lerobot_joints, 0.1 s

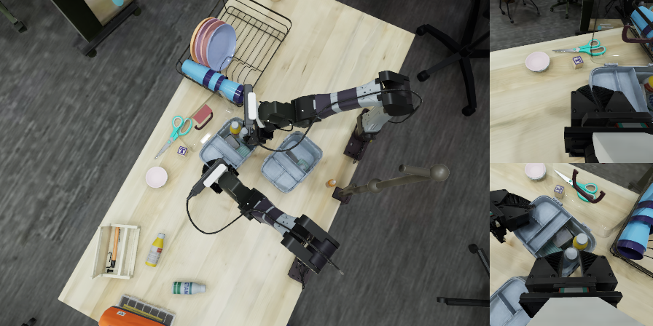R joints 29 91 59 -14 0 0, 392 -33 119, 61 33 -72, 49 -87 1, 36. L joints -13 97 44 22 3 1, 458 130 93, 82 -24 -51, -28 -96 0, 4. Camera 239 257 1244, 9 -16 -98, -90 -45 -1
{"right_j1.pos": 28.8, "right_j2.pos": 91.4, "right_j3.pos": 59.2, "right_j4.pos": -14.3, "right_j5.pos": 0.3, "right_j6.pos": -0.5, "right_grip.pos": 38, "left_j1.pos": -13.3, "left_j2.pos": 97.2, "left_j3.pos": 43.9, "left_j4.pos": 22.3, "left_j5.pos": 2.9, "left_j6.pos": 1.2, "left_grip.pos": 4}

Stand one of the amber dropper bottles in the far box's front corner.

{"right_j1.pos": 29.1, "right_j2.pos": 88.8, "right_j3.pos": 64.4, "right_j4.pos": -27.1, "right_j5.pos": -0.8, "right_j6.pos": 0.8, "right_grip.pos": 38, "left_j1.pos": -13.3, "left_j2.pos": 97.2, "left_j3.pos": 43.9, "left_j4.pos": 22.3, "left_j5.pos": 2.9, "left_j6.pos": 1.2, "left_grip.pos": 0}
